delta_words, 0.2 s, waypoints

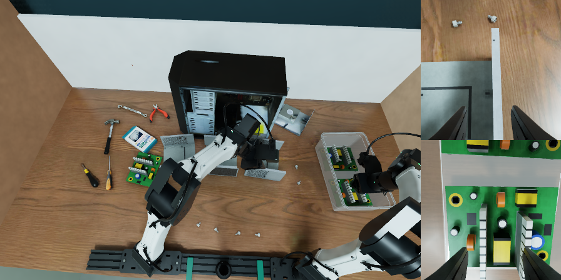R 540 772 253, 2 97 23, 100 -3 4, 42. L 192 743 326, 66 75 -8, -18 5 -98, 33. Camera 870, 0 87 50, 100 0 0

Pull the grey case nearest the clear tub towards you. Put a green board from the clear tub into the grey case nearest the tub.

R left 11 down 31 near 5 tipnear 2 tipleft 2 close 1 L left 5 down 28 near 6 tipnear 2 ccw 1 tipleft 1 close 1
